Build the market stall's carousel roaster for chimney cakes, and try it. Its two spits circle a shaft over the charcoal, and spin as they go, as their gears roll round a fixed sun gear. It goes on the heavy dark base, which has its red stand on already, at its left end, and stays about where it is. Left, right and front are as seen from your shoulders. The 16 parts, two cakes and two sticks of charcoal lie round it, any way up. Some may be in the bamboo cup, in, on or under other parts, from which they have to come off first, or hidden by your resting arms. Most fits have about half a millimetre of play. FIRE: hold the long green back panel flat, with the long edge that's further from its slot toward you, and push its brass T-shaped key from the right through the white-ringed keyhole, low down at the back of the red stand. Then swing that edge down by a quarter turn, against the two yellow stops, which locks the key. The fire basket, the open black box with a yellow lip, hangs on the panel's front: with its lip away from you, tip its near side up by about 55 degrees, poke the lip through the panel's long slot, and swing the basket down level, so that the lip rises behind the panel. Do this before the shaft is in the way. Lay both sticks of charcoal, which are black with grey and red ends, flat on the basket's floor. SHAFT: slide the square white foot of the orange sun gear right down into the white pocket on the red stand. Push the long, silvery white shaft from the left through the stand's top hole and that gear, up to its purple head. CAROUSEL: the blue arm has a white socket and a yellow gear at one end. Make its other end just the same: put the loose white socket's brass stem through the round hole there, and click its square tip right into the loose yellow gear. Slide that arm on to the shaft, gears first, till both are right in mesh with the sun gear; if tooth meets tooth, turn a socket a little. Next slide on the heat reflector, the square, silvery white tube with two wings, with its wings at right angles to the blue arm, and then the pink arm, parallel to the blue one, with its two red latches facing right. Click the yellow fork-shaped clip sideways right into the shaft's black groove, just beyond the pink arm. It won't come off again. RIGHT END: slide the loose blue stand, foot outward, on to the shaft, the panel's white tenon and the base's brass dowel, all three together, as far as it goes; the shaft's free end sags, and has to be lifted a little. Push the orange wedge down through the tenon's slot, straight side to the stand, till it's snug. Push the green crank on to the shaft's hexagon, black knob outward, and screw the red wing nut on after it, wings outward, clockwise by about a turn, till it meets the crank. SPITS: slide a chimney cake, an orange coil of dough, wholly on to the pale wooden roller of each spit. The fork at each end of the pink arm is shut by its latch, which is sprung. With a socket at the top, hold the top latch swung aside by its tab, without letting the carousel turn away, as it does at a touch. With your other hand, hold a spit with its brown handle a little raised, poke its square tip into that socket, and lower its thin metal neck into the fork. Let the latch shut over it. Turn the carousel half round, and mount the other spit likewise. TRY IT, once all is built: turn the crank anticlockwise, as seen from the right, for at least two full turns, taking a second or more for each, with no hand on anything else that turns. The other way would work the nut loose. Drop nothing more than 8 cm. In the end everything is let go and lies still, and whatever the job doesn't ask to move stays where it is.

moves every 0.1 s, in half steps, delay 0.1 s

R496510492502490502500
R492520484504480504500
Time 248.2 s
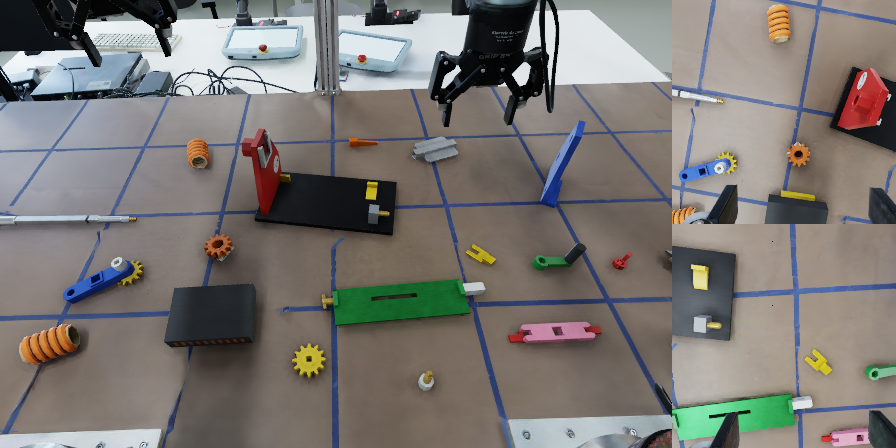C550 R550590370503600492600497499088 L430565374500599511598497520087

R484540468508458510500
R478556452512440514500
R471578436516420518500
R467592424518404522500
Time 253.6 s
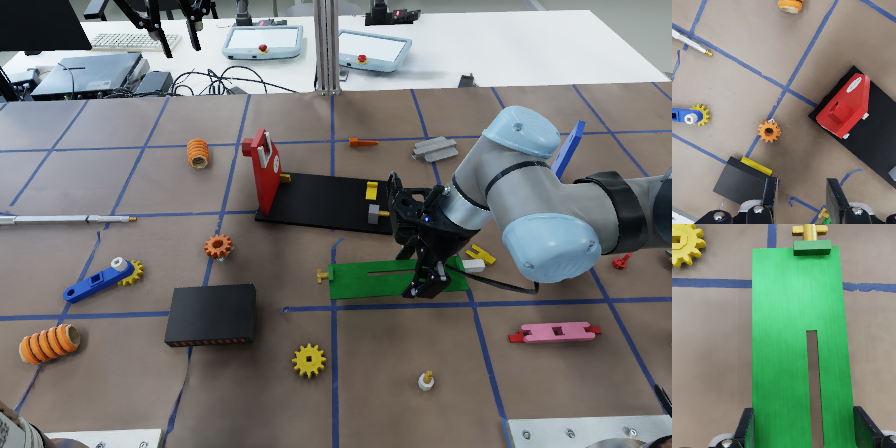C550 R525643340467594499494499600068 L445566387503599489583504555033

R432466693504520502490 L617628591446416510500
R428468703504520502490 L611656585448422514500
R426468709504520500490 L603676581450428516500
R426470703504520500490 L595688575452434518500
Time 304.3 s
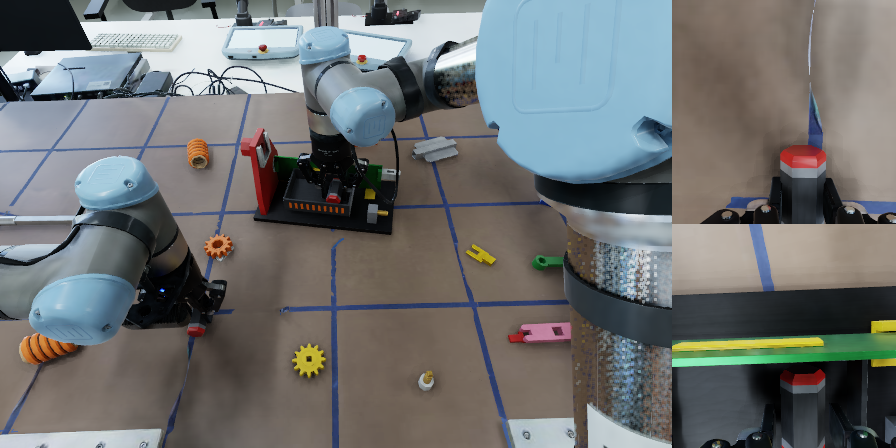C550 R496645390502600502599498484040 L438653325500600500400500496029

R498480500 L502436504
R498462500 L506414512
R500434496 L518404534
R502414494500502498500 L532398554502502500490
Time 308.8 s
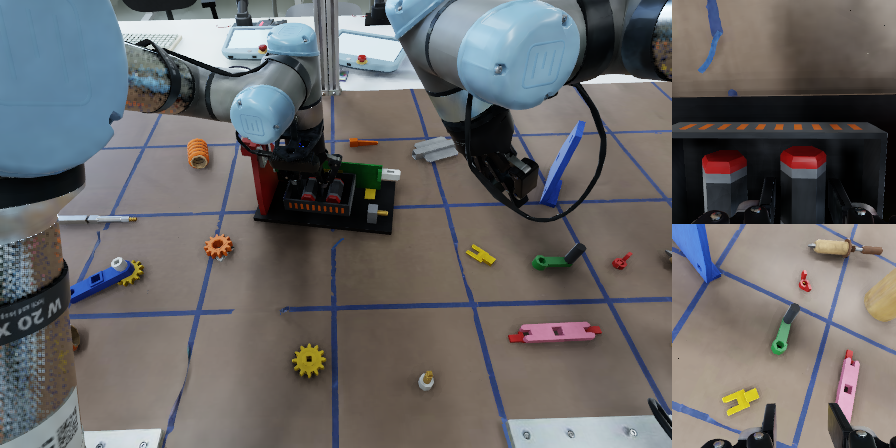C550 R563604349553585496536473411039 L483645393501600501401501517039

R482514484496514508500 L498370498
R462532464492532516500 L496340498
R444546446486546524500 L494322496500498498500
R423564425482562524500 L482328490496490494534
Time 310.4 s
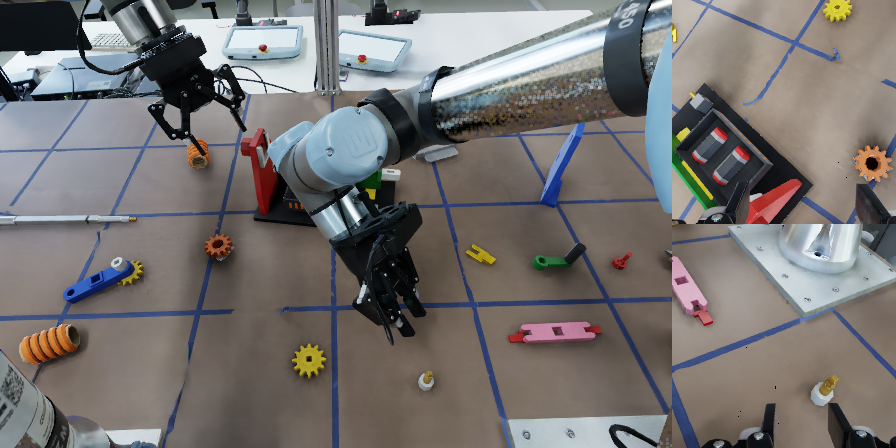C550 R526636311556567451447483417039 L450602377540588475420520443073

R464536456512512460500 L406610455452448484500
R478524470508506474500 L416644459454454486500
R486516482504504484500 L424666463456460488500
R494508490502502490500 L436660469464466490500
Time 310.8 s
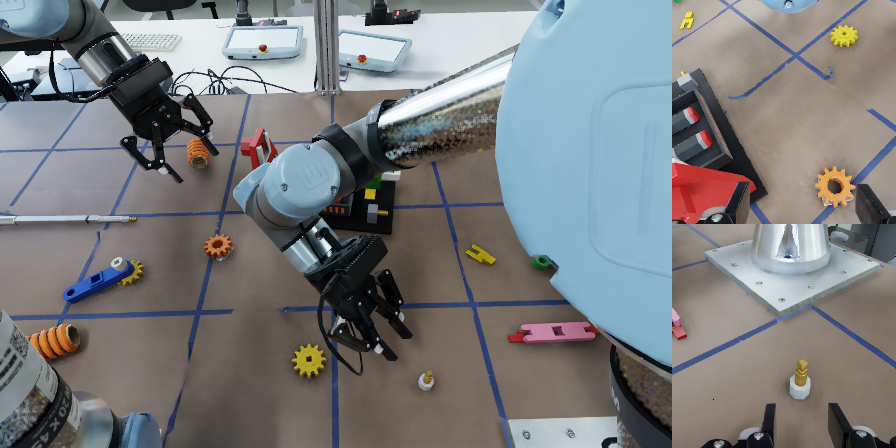C550 R521641306564559451441498419039 L438613372552579469436512424073

R498504494 L446648474468472492500
L458616480476480494500
L468590484482484496500
L480560488488490498500
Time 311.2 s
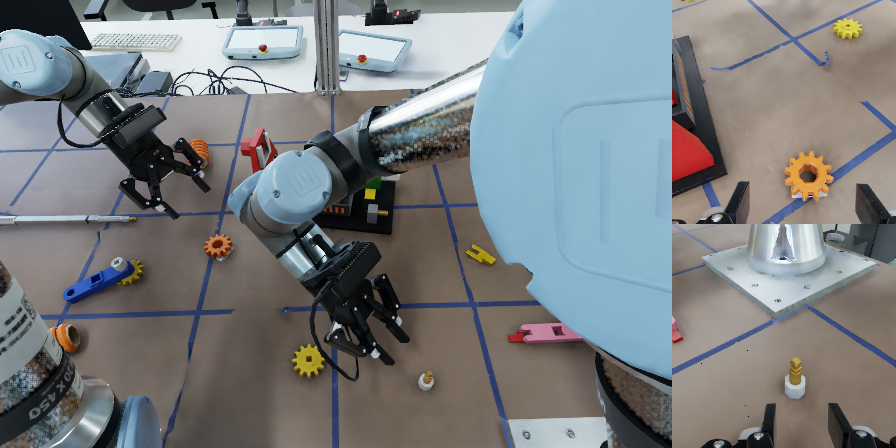C550 R521642305566557451440500420039 L432631369559573465446503416073

L488536492494494498500
L492520496
L496510498
L496506500
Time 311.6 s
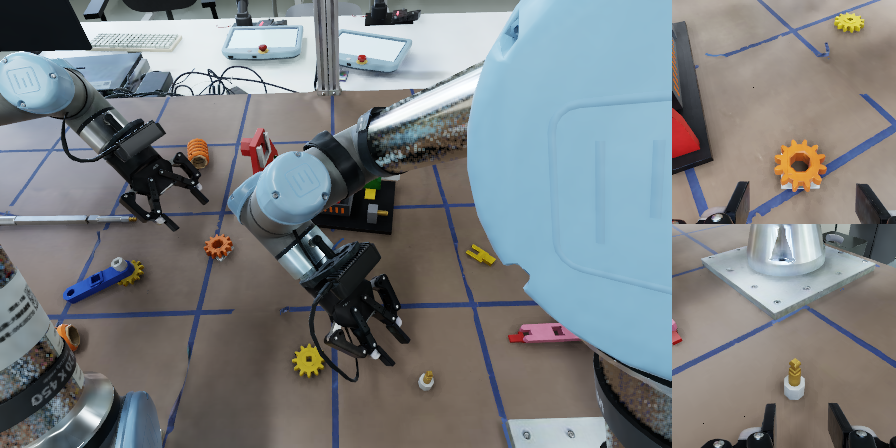C550 R521642304566557451440500420039 L430637368561571464449500414073

L498504500
hold
hold
hold
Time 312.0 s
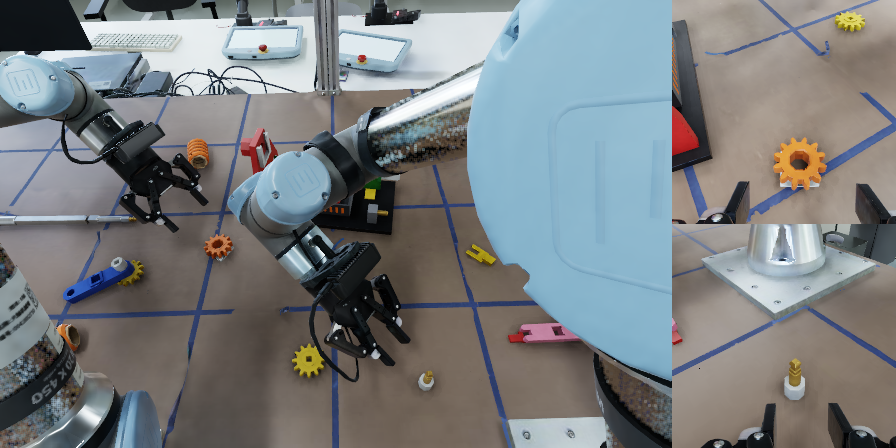C550 R521642304566557451440500420039 L429637368561571464449500414073

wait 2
R510508494502504500500 L512514492
R520518488502508500500 L524528484
R534528478502512500500 L538546474
R542536472504514500500 L550560468
R546540468502512500500 L552564466
R546540466502510500500 L552562466
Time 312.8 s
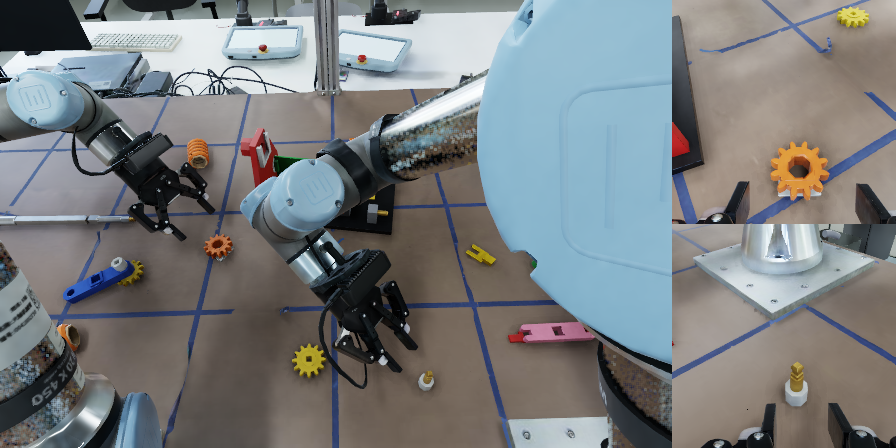C550 R524645302564557449437501422039 L433642365561571465450501414073

R540536468502506500500 L546554472
R534530472 L540544476
R522520480 L528530484
R514512488 L518518490
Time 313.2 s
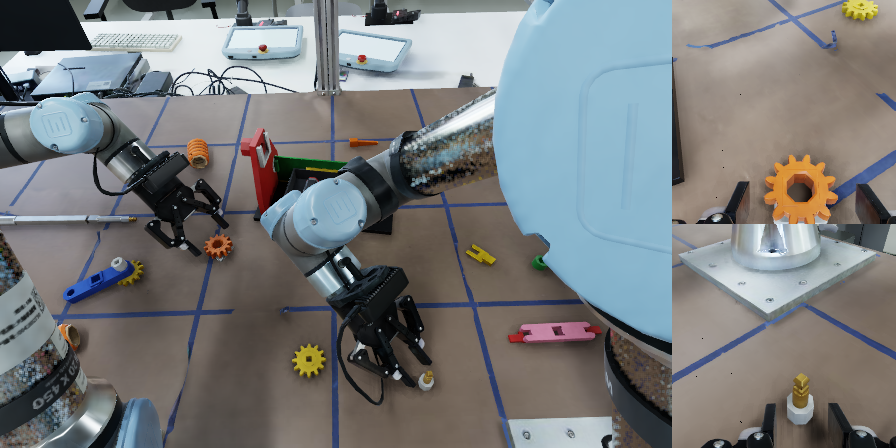C550 R529650299562557447435501424039 L438649362561571465450501414073

R508506494500500500461 L510510494498500500460
R504502496500500500461 L506504496498500500460
R502500498500500500461 L504502498500500500460
hold
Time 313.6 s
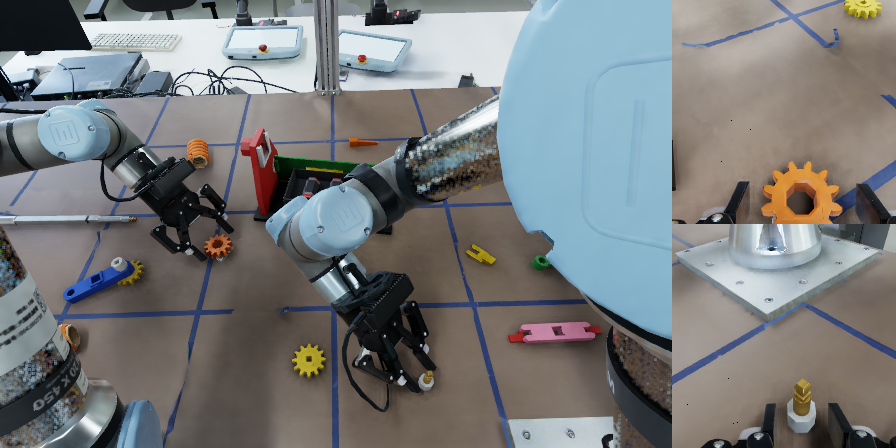C550 R531651298562558447435501424032 L440651361561571464450500414067

R500500500500500500475 L500500500500500500460
R500500500500500500481 L498498500500500500460
R498500500500500500481 L498498500500500502460
R498500500500500500481 L498498500500500502460
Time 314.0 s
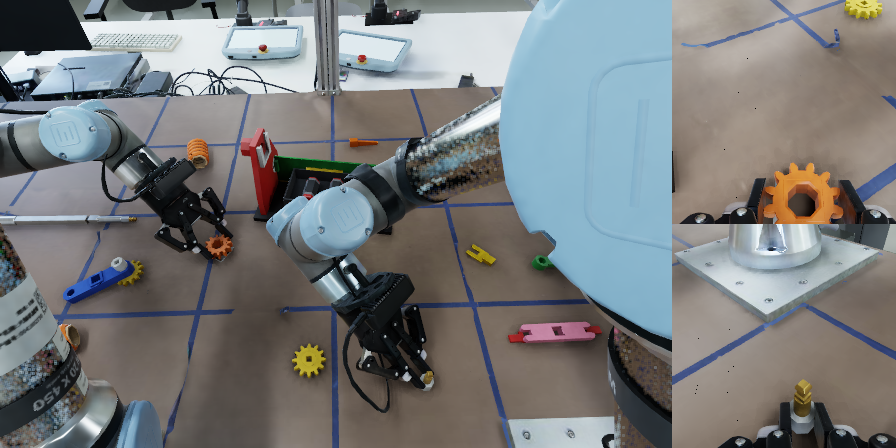C550 R531651297562558447435501424019 L441651361561570464450500414052

hold
hold
hold
hold
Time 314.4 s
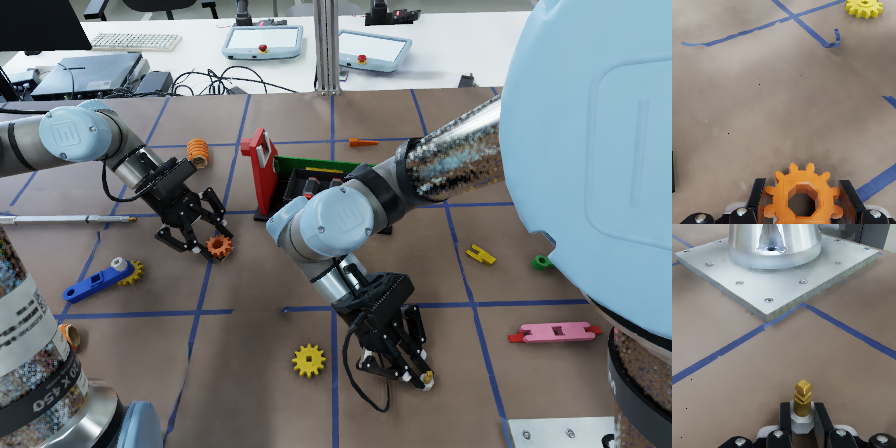C550 R531651297562558447435501424019 L441651361561571464450500414052

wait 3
R502486500 L498480500
R502470500 L498462500
R500466510506496514490 L500432504502500504490
R496462520510492528490 L502408508502498506490
R492472536518482552490 L510390522508496522490
R488484550525476572490 L520380532512492538490
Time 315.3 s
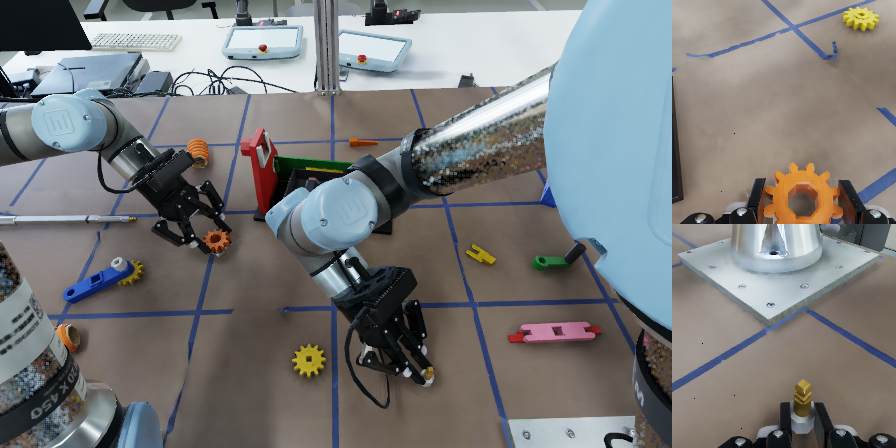C550 R530647298560561449436499423019 L441645361560572465450499413052

R484492560531470588490 L534362548520488562490
R481496568535466600490 L546344562525484580490
R479498572539464604490 L553336574531480594490
R479496576541462608490 L559332582535478600490
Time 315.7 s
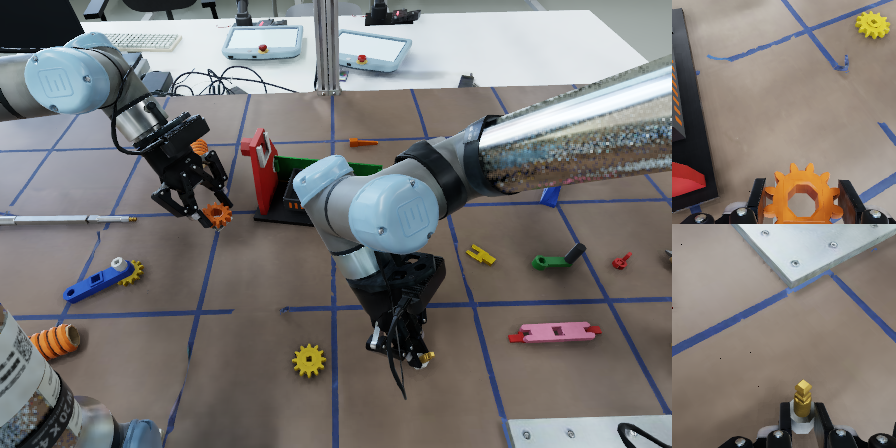C550 R528646306536586465449486415019 L445628367539588472455492411052

R479496576543462608490 L563344587541476604490
R477494578543460610490 L565356589545474604490
R477492576543460610490 L567382589551474604490
R477492576543460610490 L567402591555474602490
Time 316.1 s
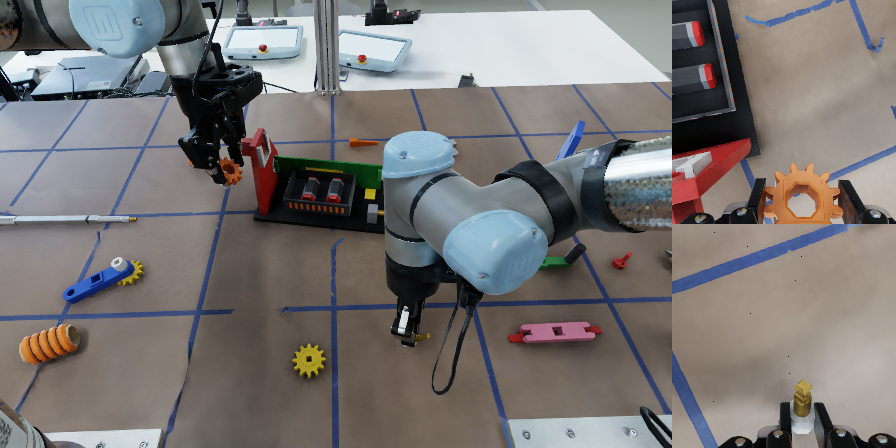C550 R526646313501598480467481407019 L452612375504599486466489407052

R479490576543462608490 L569432589557476600490
R479488574543464606490 L569450589559476598490
R481490568539468596490 L563466583557480590490
R486490562537472586490 L559478574551482582490
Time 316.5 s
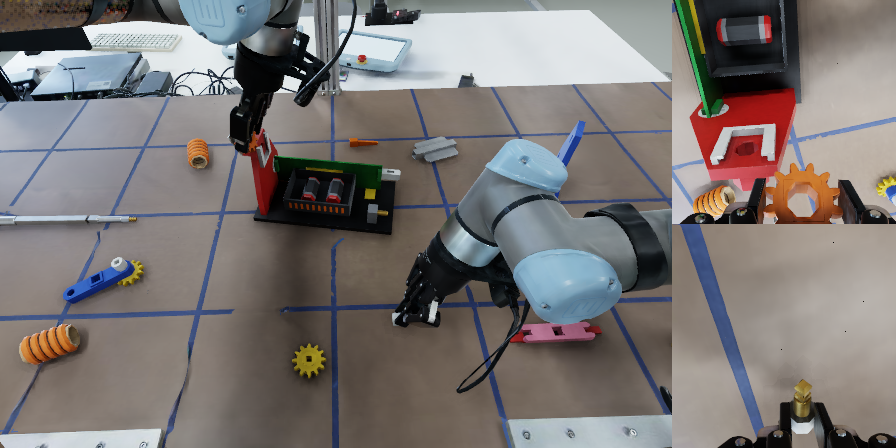C550 R523646322459591492490487401019 L459604386462592506479498402052

R490506546527480564490 L546494560541486566490
R494520532520488544490 L534506546534490552490
R498530520514494526490 L520518532522494534490
R500534510508496514490 L508526520514498520490
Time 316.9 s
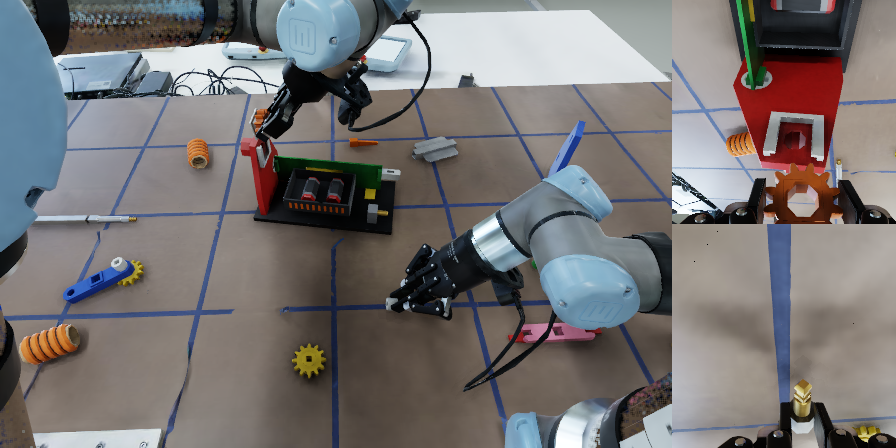C550 R521646328434575497502498400019 L465603393436575518484511402052

R500528506504498508490 L502520512508498510490
R500520502 L498514508504500506490
R500512500 L498508504
R500506500 L498502502
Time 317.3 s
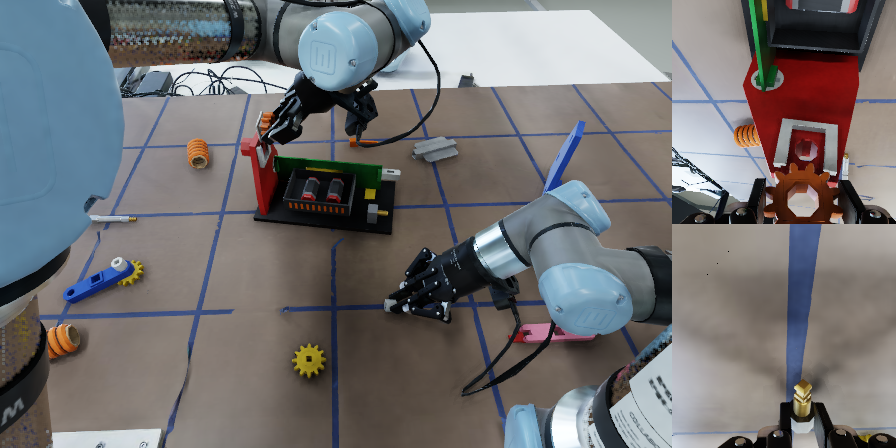C550 R521650329431572498503500400019 L466606395432570521484514402052

hold
L498498502
L496498502
hold
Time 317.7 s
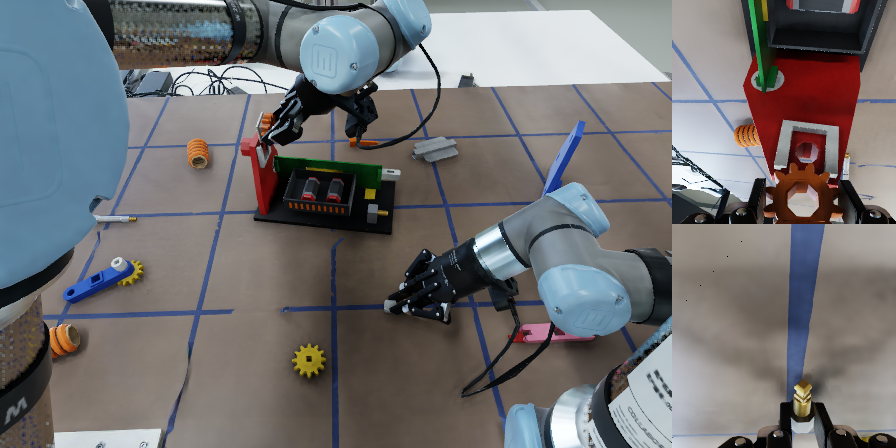C550 R521650329431572498503500400019 L466607395431569521484514402052

hold
L494500502
L492504502498498498490
L490504502
L490506500
L492506500
L496504500
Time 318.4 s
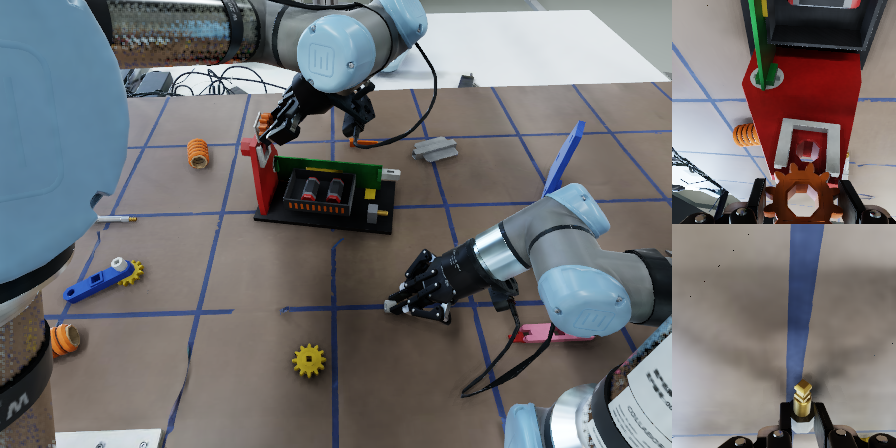C550 R521650329431572498503500400019 L465607395431570520485514402052

L498506500
L498508500
L498510496
L496510494
